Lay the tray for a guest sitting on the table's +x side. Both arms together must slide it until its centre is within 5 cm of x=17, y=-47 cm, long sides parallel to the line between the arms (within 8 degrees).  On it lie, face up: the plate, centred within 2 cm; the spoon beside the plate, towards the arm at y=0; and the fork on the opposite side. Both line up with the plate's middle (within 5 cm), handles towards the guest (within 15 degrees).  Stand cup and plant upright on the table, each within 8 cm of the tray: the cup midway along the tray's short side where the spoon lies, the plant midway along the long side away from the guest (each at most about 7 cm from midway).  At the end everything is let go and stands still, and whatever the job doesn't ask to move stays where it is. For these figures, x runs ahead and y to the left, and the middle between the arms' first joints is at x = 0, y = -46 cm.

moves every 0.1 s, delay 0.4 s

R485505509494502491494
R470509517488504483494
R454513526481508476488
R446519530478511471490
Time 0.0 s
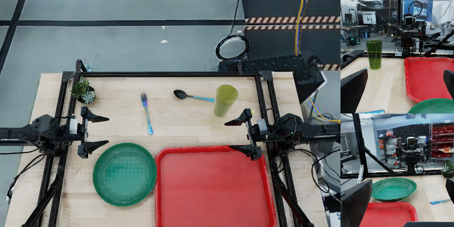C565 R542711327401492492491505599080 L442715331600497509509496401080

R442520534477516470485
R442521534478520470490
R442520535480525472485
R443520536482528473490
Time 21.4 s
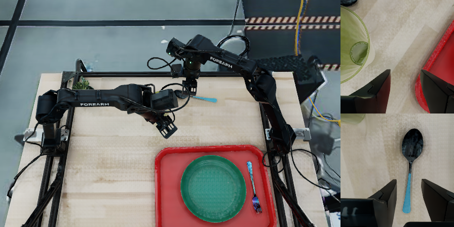C565 R515738392497600500512500599026 L491723347534592518559494420031

hold
hold
hold
hold
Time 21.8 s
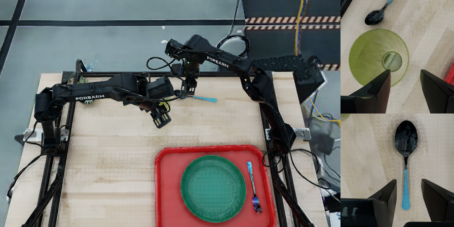C565 R517740394501600501517499599026 L487718356531591528553508416031

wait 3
R504515501 L509509505
R508530500500499499500 L518517511
R510542500 L518522511
R510544499500498500500 L512523507
R508540500 L506519503
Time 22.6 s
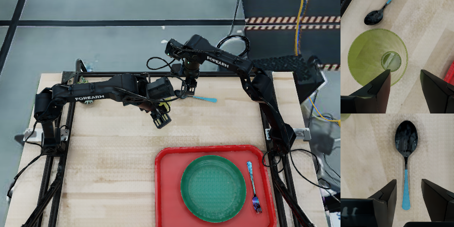C565 R517740393501600501517499599026 L488718356531591528553507416031

R506535501 L503516501
R502524501 L501510501
R501518500 L500508500
R500512500 L500504499
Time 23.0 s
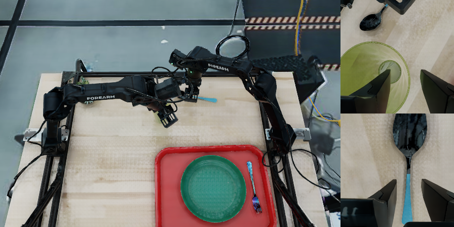C565 R521756393501600500515500599026 L493726359531591528554507416031

R500510500
R500506499499500499473 L500500500500500500470
R500503499499500499473 L501500500500500499470
R500502501500500500485 L500500500500500500482
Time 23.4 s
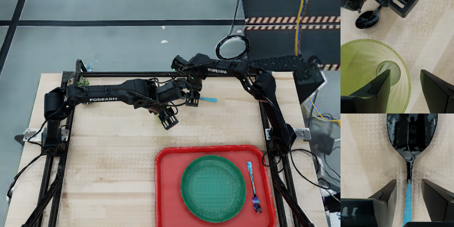C565 R522765394501600501515499599026 L493731359531591527554507416031

R501502500500500500494
R501502500500500499495
R502502500500500499495
R501502501
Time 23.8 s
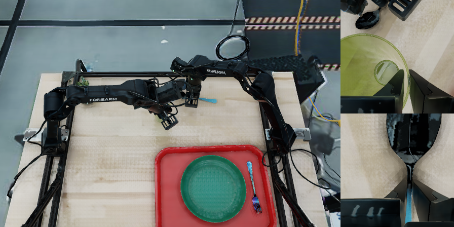C565 R521766393500600500515500599006 L493731359532591527554507416004

R502503500
R502502500
R501502500
R501503501
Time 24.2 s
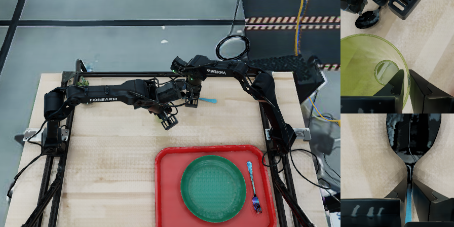C565 R521766393500600500515500599006 L493731359531591527554507416004

R501502501
R501502500
hold
R502503500
R502489500 L497489500
R502476500 L494479500
R502468484500493500495 L476479501
R504466468500486500495 L461486501
R506477448500478499495 L449495501
R508485439500474500495 L446499500
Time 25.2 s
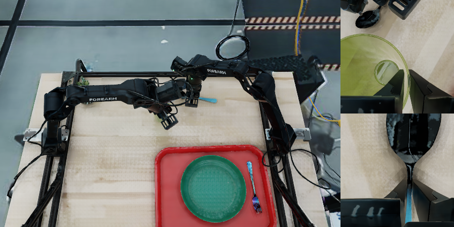C565 R522764393500600500515500599006 L493729359531591527554507416004

R506493434500471500495 L443503500
R502493434500471500495 L444502501
R497494434500470500495 L444502501
R494495434500470500495 L443501501
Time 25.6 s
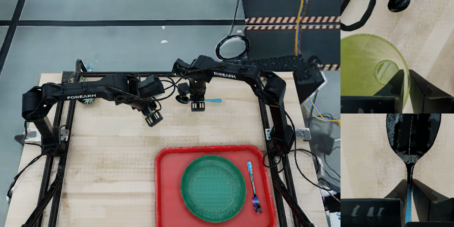C565 R524752379501600500493500600006 L477723359531591527554507416004

R489497435500469500495 L444502500
R486498435501469500495 L446501500
R482499436501469500495 L459509500
R479499437500470500495 L471515500
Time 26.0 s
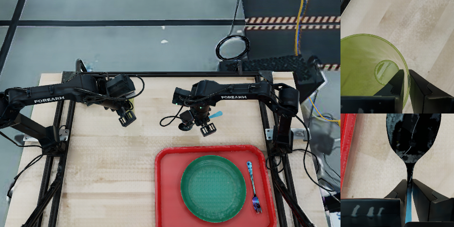C565 R524749352501600500454500589006 L454723359532591527554506416004

R475499440500470500495 L484517500
R472499441500470500495 L493514500
R467499445500471500495 L497511500
R464498447500471500495 L498509500
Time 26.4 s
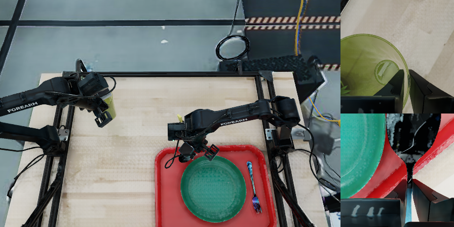C565 R519749326501600501421500561006 L435725359532591527554506416004

R464506452500473501495 L499504500
R466515456500475501495
R479527473501485500495
R490533488501493500495
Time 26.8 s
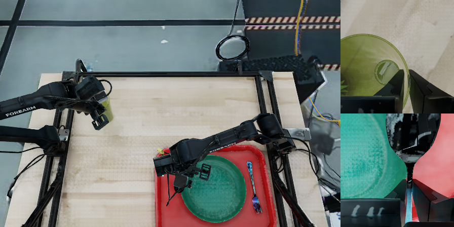C565 R507749303501600501403500523006 L432730359532591527554506416004

R497529497
R499521499
R499513500
R499510500
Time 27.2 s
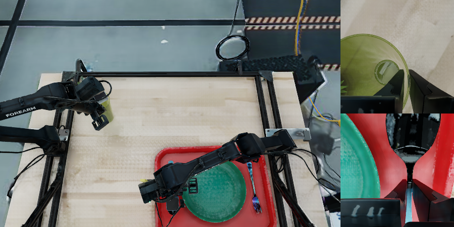C565 R497756289500600501400500495006 L432731359532591527554506416004

R499505500
hold
hold
hold
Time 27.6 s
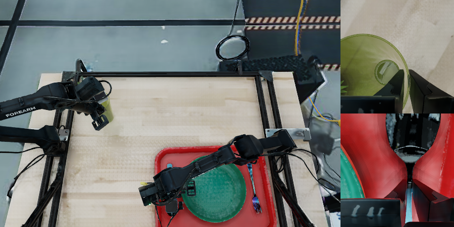C565 R496764288500600501400500495006 L432731359532591527554506416004

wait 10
R500500500500500500514 L500500500500500501524
R501500501500500499514 L500500501500500501524
R500499500500500500511 L500499500500500500519
R499498500 L501497500
R501485499500501500500 L503482499
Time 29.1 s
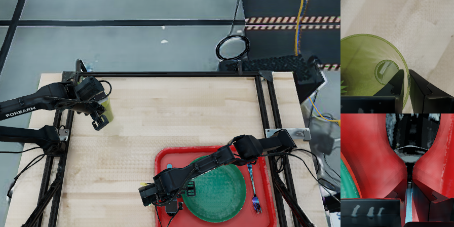C565 R496765288500600501400500495006 L432731359532591527554506416006

R501470498500502500500 L505466498500501500500
R507466484499517504500 L527479488499505503500
R514474472498532507500 L549500478498510506500
R518482464496541508500 L560512473497511507500
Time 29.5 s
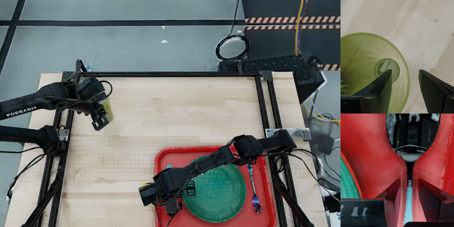C565 R496765288500600501400500495018 L432730358531591527554506416028

R519487463495542507500 L561515473497512507500
R518488463494543508506 L561516473497512506500
R519488462493543508506 L562516473496512506500
R519489462491543508510 L562515472496512506506
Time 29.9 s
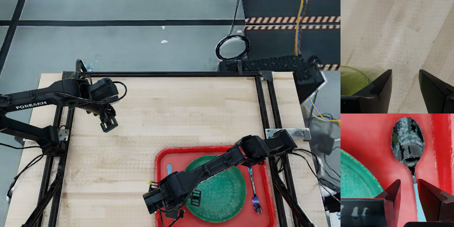C565 R500753281495600501403495524018 L445726353528594522545507411028

R519488463490543508507 L561515472496513506506
R517488466490539507508 L558514473496512505506
R515489467489535506505 L555513476496511504500
R512491475491527505505 L543511480496509504500
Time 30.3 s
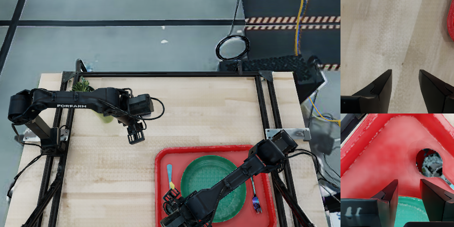C565 R508749265483599500434489574024 L469733342521597513529506405029

R509493481493521505500 L533507485497507502500
R504496491496511503500 L517502492499504501500
R501498497499504501500 L506500496
hold
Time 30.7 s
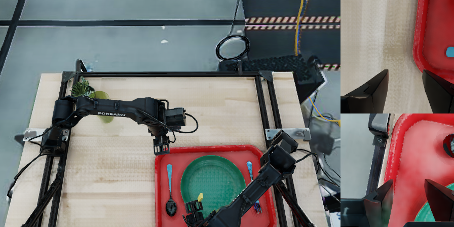C565 R514745251473596499481496598034 L491740333515599504514502401035

hold
L501498500
L501498500
hold
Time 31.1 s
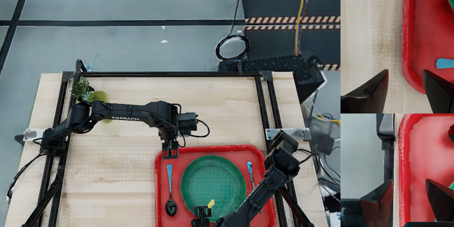C565 R516743248470595499495500600035 L497741330513599501508500400035

hold
hold
R495515498 L501516497500500505500
R491531496 L503532495500500510500
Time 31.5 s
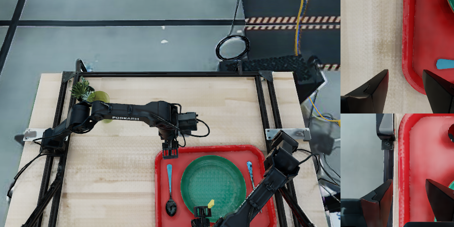C565 R516743248470595499495499600035 L497741330513599501508500400035

R489539498 L502541495500500511500
R491538499 L502540496500500509500
R494527499 L501530498500499504500
R496520499 L501520500
R498513500 L501514500
R499510499 L501509500
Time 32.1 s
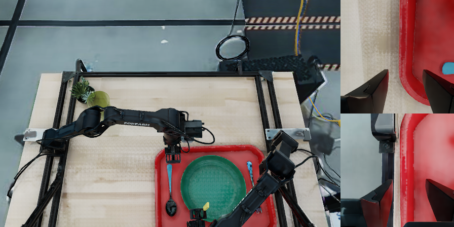C565 R513755247470595499495499600035 L497753328501600501508501400035

R499505500499501500464 L500505500500500500465
R500502500499500500464 L500503500500500501465
R500500501500500500477 L501500500500500500478
R501500500500500500484 L500500501500500500485
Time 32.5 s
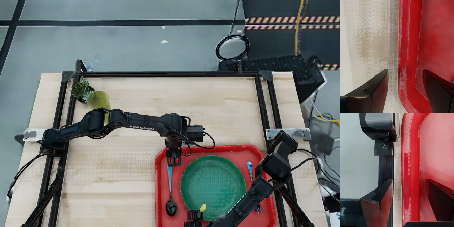C565 R512763247470595499495499600035 L497761328499600501508501400035

R500500500499500500484 L500501500500500500485
R500500500500500500484 L500501499500500500485
hold
hold
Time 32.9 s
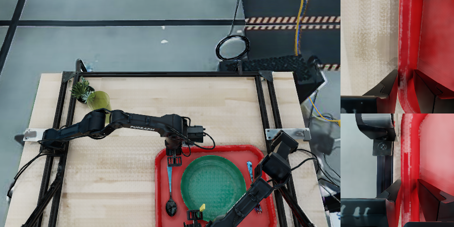C565 R511764247470595499495500600017 L497762328499600501508501400016

hold
hold
hold
hold
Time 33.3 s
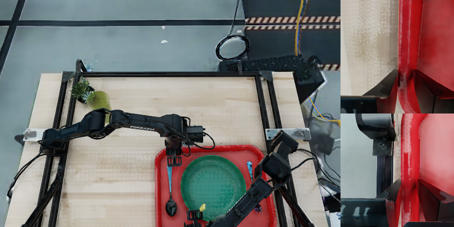C565 R512764247470595499495500600017 L497762328499600501508501400016

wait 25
R500497500 L500497500
R500494500 L500495500
R496496508 L496496508
R492498515 L493498516
R487500527 L488500527
R483499533 L485499533500501500490
R478499542500501500490 L481499542
R476500546 L479499547
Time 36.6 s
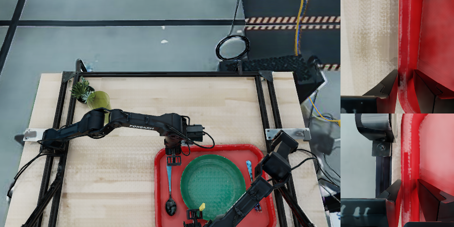C565 R511763248470595499495499600017 L496761329499600501508501400016

R475499549500501501490 L476500548501501500490
R475499550 L476499550
R475499550 L477499550
R474499551501501500490 L477499550500502500490
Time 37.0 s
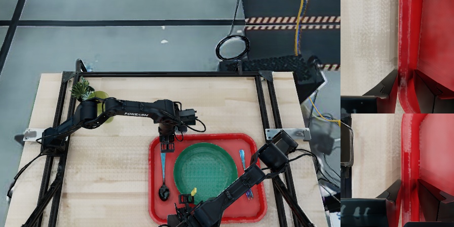C565 R503763262470595499496500600017 L490762343498600500508500400016

R475499550 L477499550
R474499550 L477499549
R474499550500501500490 L476499550
R474499550 L476499550501501500490
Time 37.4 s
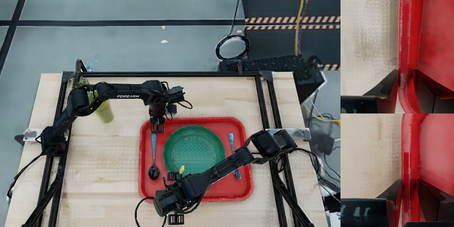C565 R493763282470595499497500600016 L480762363499600500507500400016

R475499549 L477499549
R476499548500501500490 L478499547
R479498542 L481498541
R483498536 L484498535
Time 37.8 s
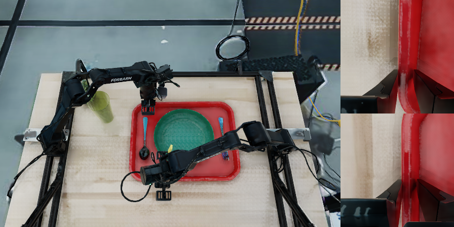C565 R482763301470595499498500600016 L470762383499600500506500400016

R487499526 L489499525
R491500520 L491498519
R495502509 L495500509
R498503503 L499502503
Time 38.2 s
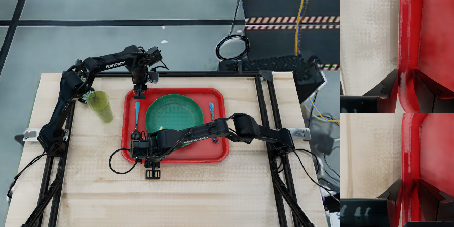C565 R473763319470595499499500600016 L461762400499600500505500400016

R500504500
R501502501
hold
hold
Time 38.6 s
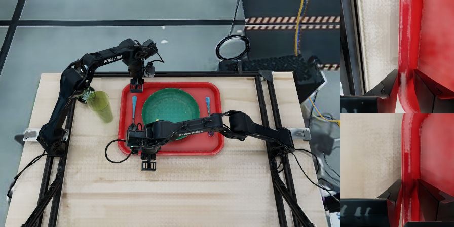C565 R469763325470595499499501600016 L458762407499600500505500400016

hold
hold
R500501501501501500518 L500500499500501500519
R500500500501501500518 L501500499500501500519
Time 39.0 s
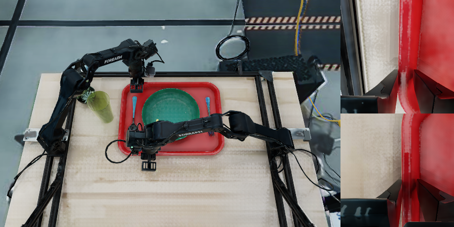C565 R469763325470595499499501600016 L458762407499600500505500400016

R500499500500500500515 L501499499500501500516
hold
R503484500 L498486501
R507469500 L497472500
R526464501500500502500 L482464503501497497511
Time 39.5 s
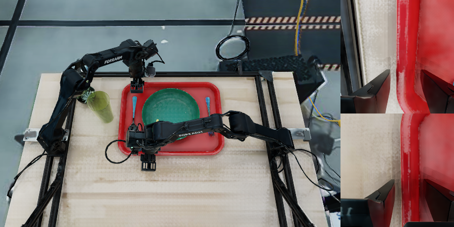C565 R469763325470595500500500600031 L458762406499600500504500400032

R543467503500500504500 L465463506502494494511
R555474503500501504500 L453467510503492491521
R559478503500501504500 L448471511503492491515
R561478504500500505500 L445475506503491490520
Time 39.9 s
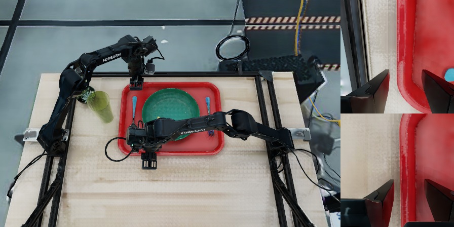C565 R472755326469595500500500600032 L457754406500600501505501400036

R562479504500500505500 L444475501503490489513
R561478504500500505500 L445478490503490487515
R561478504500501505500 L446481482503490487508
R561478504500501505500 L449485472502490487507
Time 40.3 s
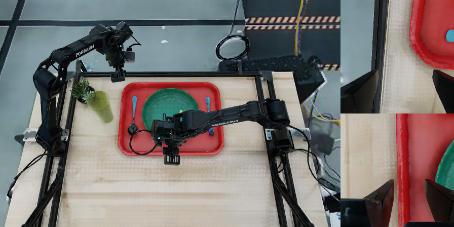C565 R493744327464593500500500600032 L439741410512599506516504401060

R562478504500500504500 L451487467502491487500
R558479503500500504500 L457491464501492487500
R554481503500500504500 L461493465500492489500
R542485503500500503500 L471495471500494491500
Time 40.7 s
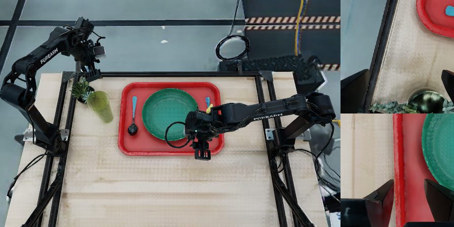C565 R517734329457590500501501600032 L418732405528595513531504405077

R533488502500500502500 L478497477500496493500
R517494501 L489499488500498497500
R506498500 L496500496
hold
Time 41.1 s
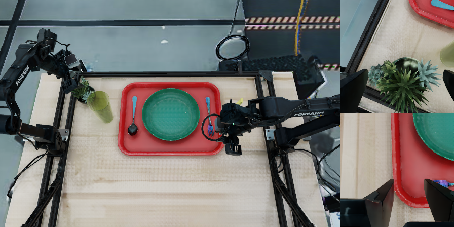C565 R539726331452588500501501600032 L402727391541589519543500410079

hold
hold
hold
L506516506
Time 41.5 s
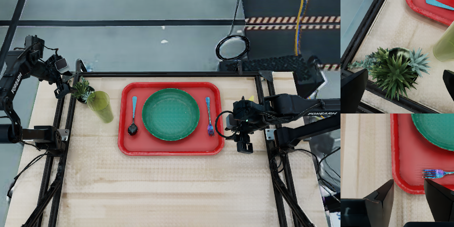C565 R546723332451587500502501600032 L399726387545587521545498411079

L513530511
L511538510
L506538507500501500500
L502531503
L501522501
L500514500
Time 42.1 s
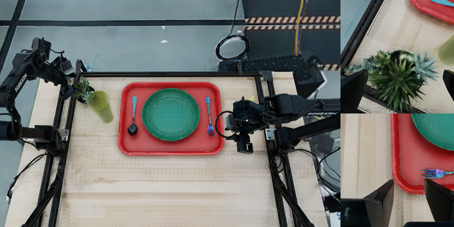C565 R546723332451587500501501600032 L401734389544587521545498411079

L500511499
L500505500500500500460
L500502501500500500460
L499501500500500500460
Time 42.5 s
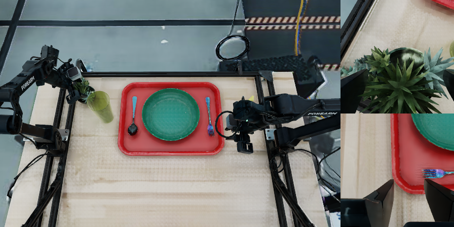C565 R546723332451587500501501600032 L402745390545587520544498410079

L499501500500500500460
L500501500499500500460
L500501500500500500460
hold
